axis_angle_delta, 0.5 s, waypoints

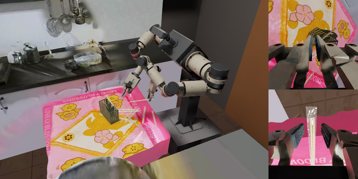R 211 -97 12, 21 -3 -98, 13 99 0, 36. L 519 108 266, 51 -6 -86, 56 -73 39, 6. Camera 851 1239 1125, -29 -77 -56, -94 35 0

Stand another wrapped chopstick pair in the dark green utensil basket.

right position: 0.0 0.0 -0.3; rotation: 0.24 -0.47 -0.85 0.1; gripper: 0.7
left position: -5.2 4.9 -11.3; rotation: -0.38 0.47 0.80 45.7; gripper: 0.5
